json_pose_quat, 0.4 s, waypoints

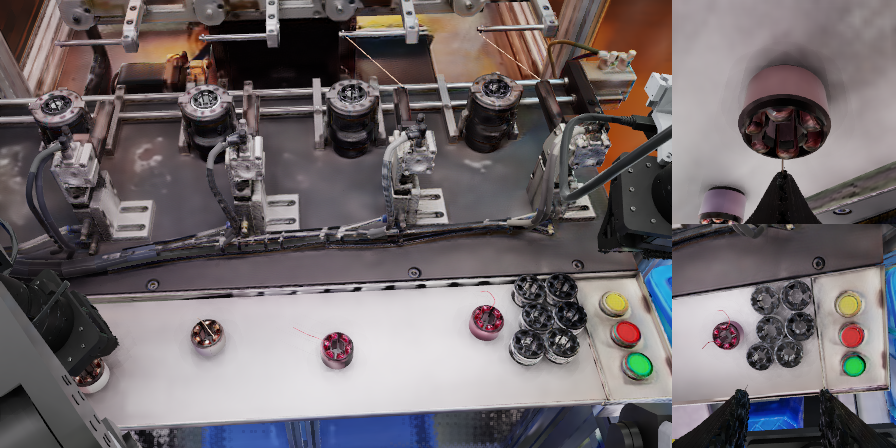R 176 -217 181, 24 7 -97, -17 -98 -11, 36. L 174 277 38, 21 -28 -94, 78 63 -2, 1. Camera -117 56 622, 60 -3 -80, -6 -100 0
{"right": {"position": [0.176, -0.217, 0.181], "rotation": [0.046, -0.988, 0.090, -0.119], "gripper": 0.036}, "left": {"position": [0.174, 0.277, 0.038], "rotation": [0.157, 0.422, 0.889, -0.084], "gripper": 0.001}}

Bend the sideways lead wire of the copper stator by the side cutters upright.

{"right": {"gripper": 0.037}, "left": {"position": [0.171, 0.263, 0.049], "rotation": [0.276, 0.526, 0.787, -0.167], "gripper": 0.000}}
